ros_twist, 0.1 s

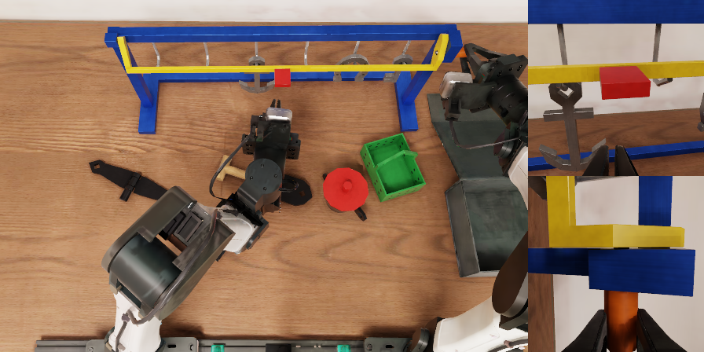R 503 -329 241, 91 33 -24, 26 1 97, 19. L 433 8 179, 99 -12 3, -12 -99 1, 4. Camera 42 35 898, 34 -1 -94, 0 -100 0

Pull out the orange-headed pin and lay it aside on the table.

right_twist: {linear: {x: 0.001, y: -0.054, z: 0.001}, angular: {x: -0.02, y: 0.04, z: -0.02}}
right_gripper: {position: 0.015}
left_twist: {linear: {x: 0.000, y: 0.000, z: 0.000}, angular: {x: 0.00, y: 0.00, z: 0.00}}
left_gripper: {position: 0.003}
